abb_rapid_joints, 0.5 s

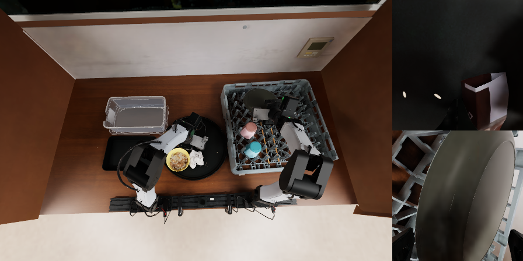R joints -17 97 61 -12 -13 -103, 440 -344 118, 69 3 -72, 72 2 69, 84. L joints -31 111 69 -45 -3 74, 301 69 18, 6 0 -100, -96 28 -6, 0. Camera 35 25 895, 36 0 -93, -4 -100 -1
T_ROB_R: MoveAbsJ [-17.1,97.4,61.1,-12.2,-12.9,-103.2], vmax, fine, tool0;
T_ROB_R: g_MoveTo 84.0;
T_ROB_L: MoveAbsJ [-31.2,110.6,69.3,-45.3,-2.8,74.1], vmax, fine, tool0;
T_ROB_L: g_MoveTo 0.0;

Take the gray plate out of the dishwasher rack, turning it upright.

T_ROB_R: MoveAbsJ [-15.8,99.8,64.2,-11.9,-11.8,-101.9], vmax, fine, tool0;
T_ROB_R: g_MoveTo 85.1;
T_ROB_L: MoveAbsJ [-32.2,106.9,65.6,-43.7,-3.2,72.6], vmax, fine, tool0;
